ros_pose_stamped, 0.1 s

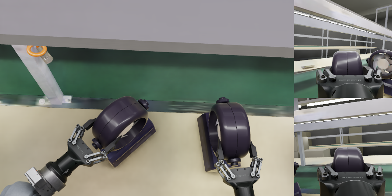R 415 -239 195, 99 16 1, 16 -99 -6, 79. L 432 96 196, 71 -70 1, -70 -71 7, 79. Camera 157 -19 1151, 36 2 -93, 5 -100 0
right_pose: {position: {x: 0.4154, y: -0.2385, z: 0.1948}, orientation: {x: -0.703, y: -0.033, z: -0.706, w: 0.079}}
right_gripper: {position: 0.0787}
left_pose: {position: {x: 0.4322, y: 0.0958, z: 0.1963}, orientation: {x: 0.659, y: -0.244, z: 0.648, w: 0.292}}
left_gripper: {position: 0.0786}

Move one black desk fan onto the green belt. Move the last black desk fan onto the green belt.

right_pose: {position: {x: 0.4151, y: -0.2445, z: 0.1887}, orientation: {x: -0.706, y: 0.024, z: -0.694, w: 0.141}}
right_gripper: {position: 0.0382}
left_pose: {position: {x: 0.4362, y: 0.1007, z: 0.1903}, orientation: {x: 0.680, y: -0.190, z: 0.619, w: 0.344}}
left_gripper: {position: 0.0370}
